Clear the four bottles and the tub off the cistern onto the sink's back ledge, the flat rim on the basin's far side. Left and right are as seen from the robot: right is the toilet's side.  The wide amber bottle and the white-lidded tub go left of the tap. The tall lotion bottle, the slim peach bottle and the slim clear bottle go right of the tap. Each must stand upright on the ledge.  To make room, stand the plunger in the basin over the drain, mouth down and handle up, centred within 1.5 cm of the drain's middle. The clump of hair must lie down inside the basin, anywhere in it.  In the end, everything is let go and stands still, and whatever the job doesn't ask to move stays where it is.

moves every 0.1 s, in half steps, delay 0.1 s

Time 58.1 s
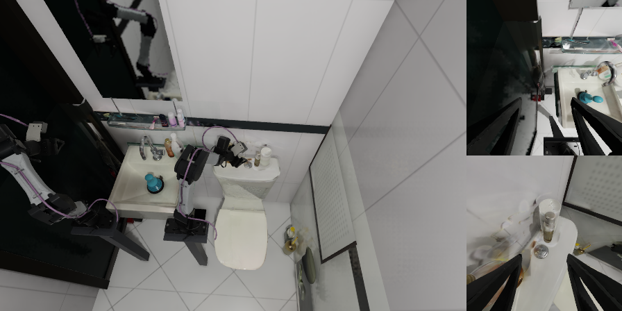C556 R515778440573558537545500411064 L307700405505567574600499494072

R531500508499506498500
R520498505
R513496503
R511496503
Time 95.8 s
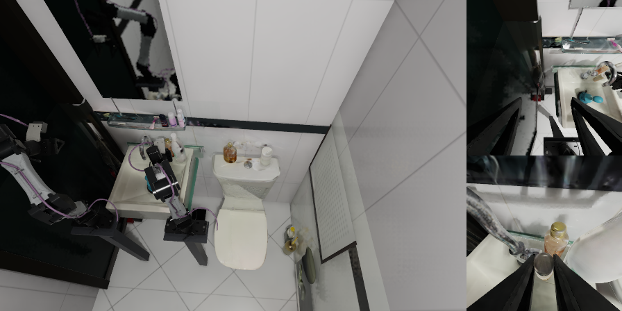C556 R403763442485544588599501517025 L307700405505567574600499494072

R500506500
R499506498
R499506498
R501506498
R501506498
R501504498
R501506498
R501504498
R501504498
R501504498
R501504498
R501504498
R501504498
R501504498
R501504498
R501504498
R501504498
R501504498
R501504498498500499520
R501504498498500499520
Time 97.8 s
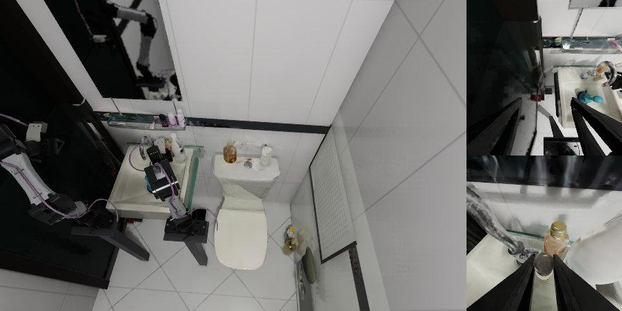C556 R403763442484544588598500517026 L307700405505567574600499494072

R501504498498500499517
hold
hold
hold
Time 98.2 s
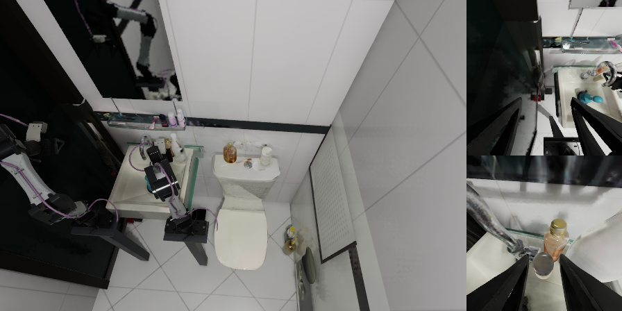C556 R403764442485546588598500517044 L307700405505567574600499494072

R502490491
R503484481
R512474459
R518460445502502501500
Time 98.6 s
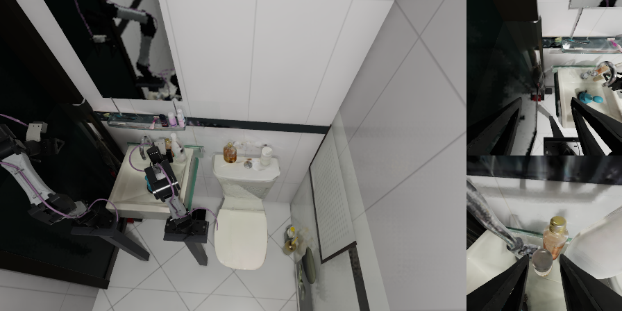C556 R404764440485547587598499517044 L307700405505567574600499494072

R532458442503506503500
R541464445502510501500
R560488461500514500500
R574506473499518498500
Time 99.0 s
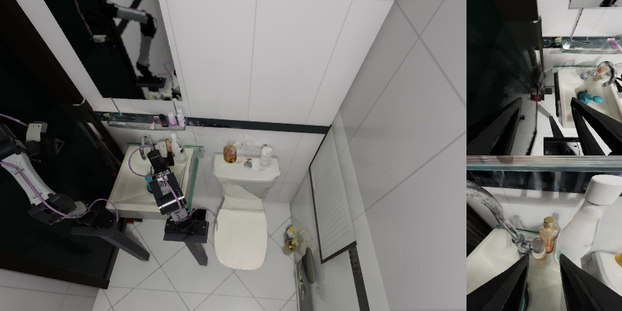C556 R408757432485544589599500516044 L307700405505567574600499494072

R594520489499524498500
R605524498500526500500
R618518505504526501500
R625508511511526501500
